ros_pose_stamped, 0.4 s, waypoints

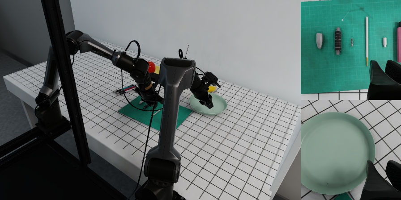R 471 -209 79, 49 -34 -81, -58 -82 0, 26. L 302 -26 78, 42 -1 -91, 1 -100 2, 17. Camera -351 -530 668, 64 51 -56, 63 -78 1
right_pose: {position: {x: 0.4705, y: -0.2087, z: 0.0786}, orientation: {x: 0.906, y: -0.287, z: 0.298, w: 0.094}}
right_gripper: {position: 0.0257}
left_pose: {position: {x: 0.3020, y: -0.0263, z: 0.0781}, orientation: {x: 0.977, y: 0.007, z: 0.213, w: 0.006}}
left_gripper: {position: 0.0169}

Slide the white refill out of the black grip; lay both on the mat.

right_pose: {position: {x: 0.4704, y: -0.2088, z: 0.0785}, orientation: {x: 0.906, y: -0.287, z: 0.298, w: 0.094}}
right_gripper: {position: 0.0260}
left_pose: {position: {x: 0.2980, y: -0.0219, z: 0.0847}, orientation: {x: 0.979, y: 0.006, z: 0.205, w: -0.003}}
left_gripper: {position: 0.0179}
